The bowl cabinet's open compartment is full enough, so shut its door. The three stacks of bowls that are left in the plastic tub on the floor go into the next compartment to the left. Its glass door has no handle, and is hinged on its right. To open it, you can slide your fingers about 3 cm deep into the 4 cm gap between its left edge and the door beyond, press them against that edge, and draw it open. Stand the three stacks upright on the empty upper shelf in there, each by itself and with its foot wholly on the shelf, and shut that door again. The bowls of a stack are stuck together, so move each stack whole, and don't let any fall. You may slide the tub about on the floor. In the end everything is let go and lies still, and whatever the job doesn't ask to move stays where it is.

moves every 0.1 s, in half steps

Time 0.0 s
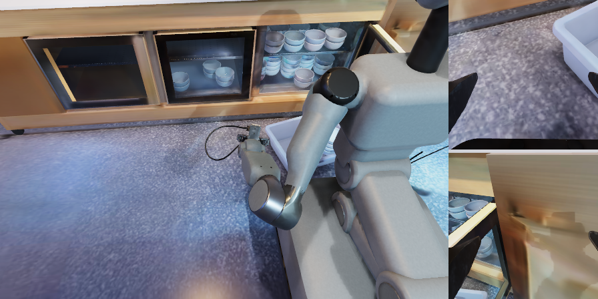C550 R727624524455527585588500547102e755641375 L535740473510561578599505483101e535654333

R487512491498494498460 L512504501496496500460
R474526481498488498460 L524510502492490499460
R465538472496482498460e500464476 L550512507488486497460
R457546468494478497460e503452474 L561514510486482497461
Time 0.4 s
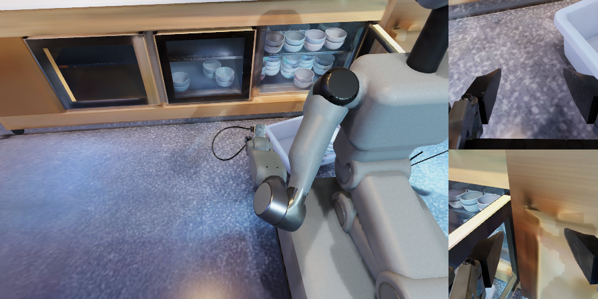C550 R721629519447528580583499556056e755638373 L540743472503568574600503492055e539658333

R457550466492478495460 L571512513486480497473
R459550466492480495460 L571512513484480494485
R457548468494480495465 L571512515484480494500
R455548465494478495478e503474494 L567512517484480496500
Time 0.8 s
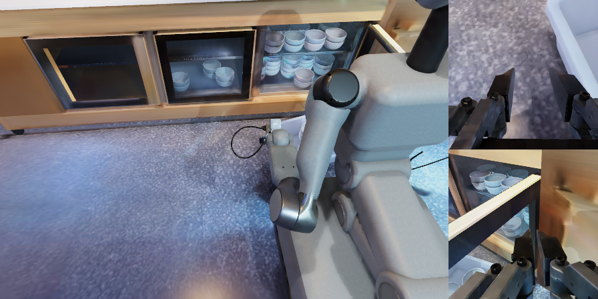C550 R713638512437533570574498568004e755633371 L552748473494577564600502508034e550669336

R455548465494478495493e506472497 L571514515484480496500e542556538
R457548468492478495500 L567512515486480497500e507548547
R472530479494486497500 L547506513492490497500
R478524484496490498500 L541506510494494497500
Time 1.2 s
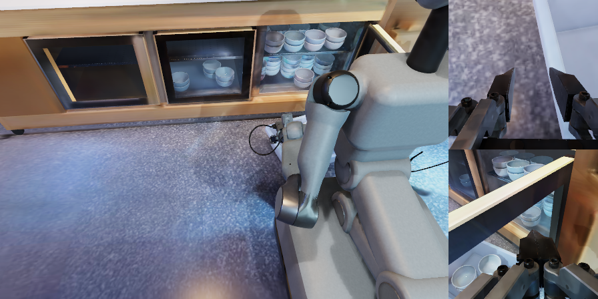C550 R706645507430537560565499576000e756629371 L562750475488582555598501520034e554677344

R474526479498488498500 L536510506490488497500e463524545
R472528479496486498500 L540512506490490497500e467528549
R479520486496490500500 L527506509494496499500
R483516488498494500500 L524506504496496500500
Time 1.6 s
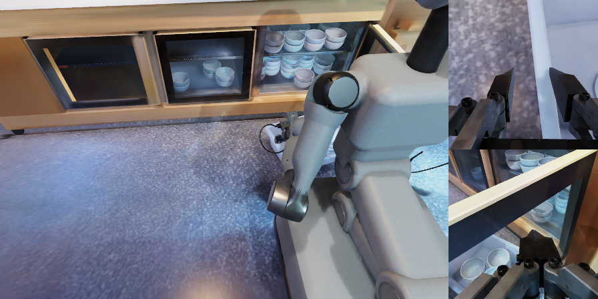C550 R702650504426539555559499581000e756628372 L568752475485586550596501527034e550682351

R487516489498494500500 L516504504496496500500
R487514489498494498500 L516506502496496498500e479508524
R489512493498494498500 L510504503e474506523
R487510493 L512504503498498500500
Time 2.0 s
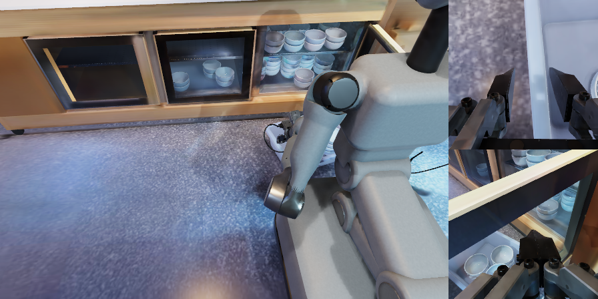C550 R699652502425540552556499583000e757628372 L571753476484587547596501529034e548684355

R487510491500494500500 L512504501496498500500
R489510491 L512504501496496500500e477508526
R494508495 L508502501e470502523
R496504498 L502500504
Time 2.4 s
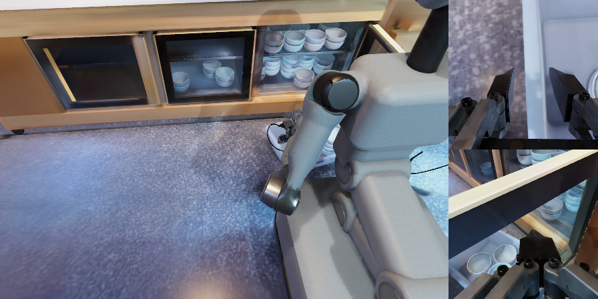C550 R698653501423540550554499584000e757628372 L572753476483588545595502531034e546685358

hold
hold
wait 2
R486502499 L501514506
R474500497 L503526510
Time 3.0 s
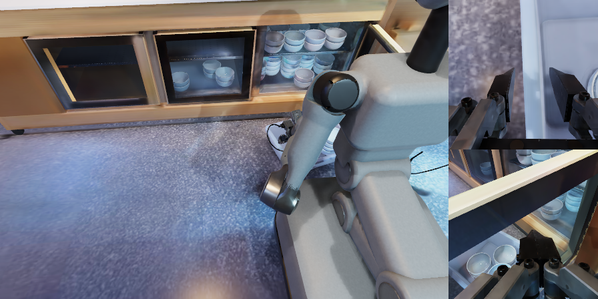C550 R696654501424540550555499584000e757628372 L573755477484588545595501531034e546686360

R464500494 L500542516e462504536
R464498494 L500548518e451502545
R476498496 L495532512
R480498496 L499530506
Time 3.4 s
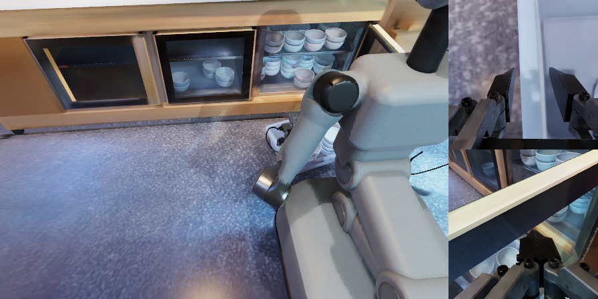C550 R691654500423541550554499584000e756628371 L573763479484588545595502531034e540686366

R482500498 L501530508e473498525
R480498498 L497530508e469498531
R484498498 L497522506
R490498499 L502520502
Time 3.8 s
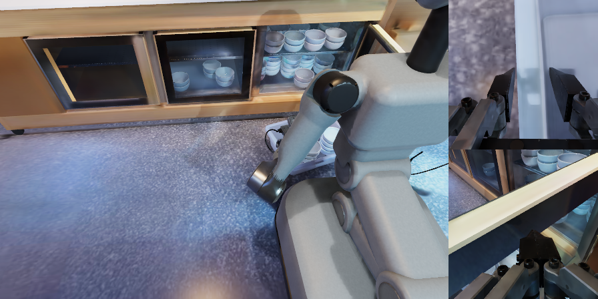C550 R688654500423541550554499584000e756628371 L572768481484588545595502531034e536686371

R496498500 L500518502
L499514506e480498520
L500514504e478496522
L497514506
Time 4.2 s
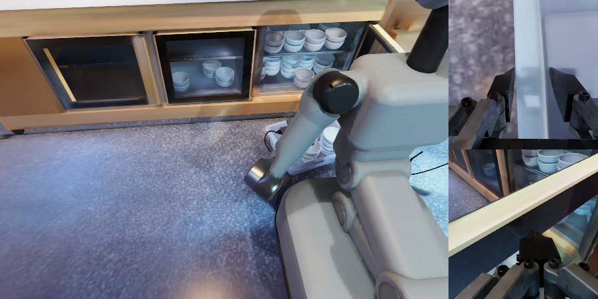C550 R688653500423540550554499584000e756628371 L572771482483588545595502531034e534686373

L502514502
L500508502
hold
hold
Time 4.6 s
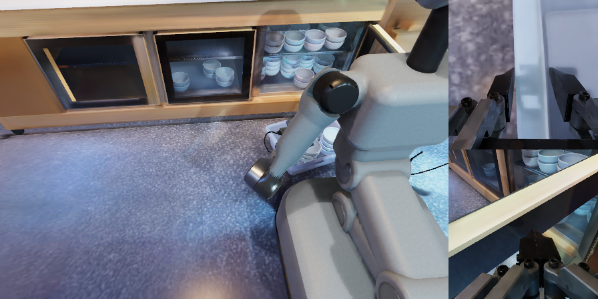C550 R688653500423540550554499584000e756628371 L572772482483588545595502531034e534686374

hold
R484500498 L484498500502500500486
R468500497 L466496499502502500486
R444500494 L440498496500502502490
